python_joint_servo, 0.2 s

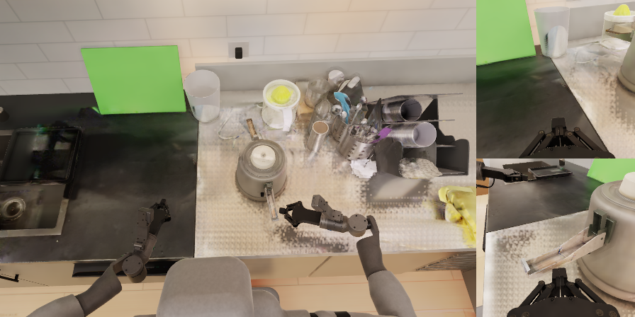R joints -3 53 -14 -86 40 -11 62, 386 -196 113, 32 92 -21, 94 -33 0, 0. L joints 4 70 44 -123 -51 -14 34, 432 216 126, 95 -24 -21, -25 -97 0, 0. Camera 4 -46 1222, 47 0 -88, -3 -100 -1
right.servo_j([-0.052, 0.918, -0.246, -1.502, 0.707, -0.195, 1.080])
right.gripper.move(0.000)
left.servo_j([0.062, 1.230, 0.776, -2.145, -0.897, -0.246, 0.585])
left.gripper.move(0.000)

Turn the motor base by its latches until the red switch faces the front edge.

right.servo_j([-0.067, 0.918, -0.245, -1.522, 0.704, -0.194, 1.062])
